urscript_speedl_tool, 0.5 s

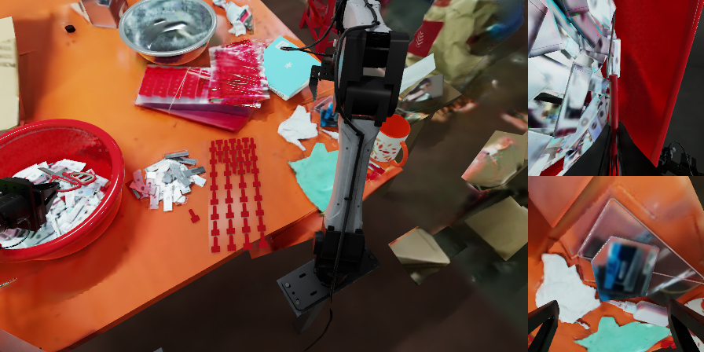R 186 629 649, -4 100 -2, 98 4 -18, 98. L -451 626 374, 19 56 80, 11 -83 55, 6. Camera 706, 0 84 54, 100 -1 0

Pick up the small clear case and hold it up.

speedl(in_tool([0.000, 0.000, 0.001, 0.00, 0.00, 0.00]), a=5) # right
rq_move(0) # right
speedl(in_tool([0.003, 0.001, 0.000, 0.00, 0.00, 0.00]), a=5) # left
rq_move(255) # left
